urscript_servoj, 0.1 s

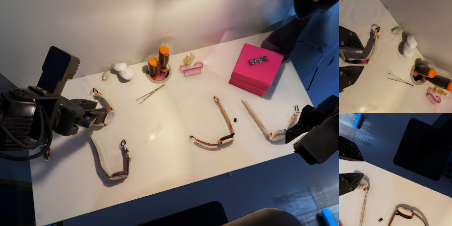R joints -79 -107 86 -151 -4 21 77, 224 -310 89, -4 10 -99, 93 38 0, 22. L joints -88 60 -86 -118 108 57 22, 434 122 76, 30 -39 -87, -72 -69 6, 28. Camera 163 13 698, 33 -9 -94, -27 -96 0
servoj([-1.3801, -1.8730, 1.4962, -2.6405, -0.0638, 0.3620, 1.3475]) # right
rq_move(201) # right
servoj([-1.5390, 1.0533, -1.4998, -2.0570, 1.8775, 1.0030, 0.3753]) # left
rq_move(187) # left

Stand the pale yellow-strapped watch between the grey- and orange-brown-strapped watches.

rq_move(200) # right
servoj([-1.5325, 1.0505, -1.4978, -2.0715, 1.8277, 0.9933, 0.3321]) # left
rq_move(188) # left
